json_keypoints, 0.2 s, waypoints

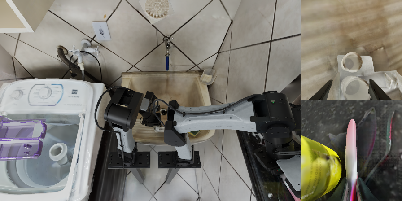R -121 -361 18, -52 -40 -76, -22 92 -33, 12. L 208 -17 -373, -6 -38 -92, -15 -91 38, 38. Camera -186 -6 511, 54 2 -84, 0 -100 -3
{"right": {"points": [-59.1, -313.3, 108.6, -117.7, -375.5, 22.9, -124.5, -346.5, 12.3]}, "left": {"points": [215.0, 28.2, -261.9, 203.2, -43.7, -361.5, 212.0, 9.2, -383.8]}}

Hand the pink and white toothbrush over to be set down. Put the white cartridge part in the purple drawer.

{"right": {"points": [-54.0, -302.9, 127.4, -114.6, -361.4, 41.4, -118.9, -343.2, 34.3]}, "left": {"points": [229.7, 55.0, -194.7, 230.6, 12.5, -307.4, 231.1, 31.7, -312.9]}}
